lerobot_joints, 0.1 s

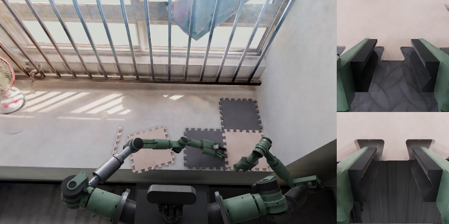R joints 111 -46 -95 -122 66 119 51, 265 -448 19, 0 -1 -100, -1 -100 1, 33. L joints 15 111 27 -38 -25 -16 -69, 379 -352 28, -2 -87 -49, -100 1 2, 33. Camera -107 -1 1380, 51 3 -86, 4 -100 -1
{"right_j1.pos": 110.6, "right_j2.pos": -46.1, "right_j3.pos": -95.4, "right_j4.pos": -121.7, "right_j5.pos": 66.3, "right_j6.pos": 119.2, "right_j7.pos": 51.0, "right_grip.pos": 44, "left_j1.pos": 14.7, "left_j2.pos": 111.4, "left_j3.pos": 27.3, "left_j4.pos": -38.4, "left_j5.pos": -24.9, "left_j6.pos": -15.8, "left_j7.pos": -68.9, "left_grip.pos": 44}

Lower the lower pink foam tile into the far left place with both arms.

{"right_j1.pos": 112.4, "right_j2.pos": -46.0, "right_j3.pos": -93.5, "right_j4.pos": -122.2, "right_j5.pos": 68.8, "right_j6.pos": 121.9, "right_j7.pos": 52.9, "right_grip.pos": 45, "left_j1.pos": 13.0, "left_j2.pos": 109.3, "left_j3.pos": 26.1, "left_j4.pos": -42.5, "left_j5.pos": -24.7, "left_j6.pos": -14.0, "left_j7.pos": -69.3, "left_grip.pos": 46}
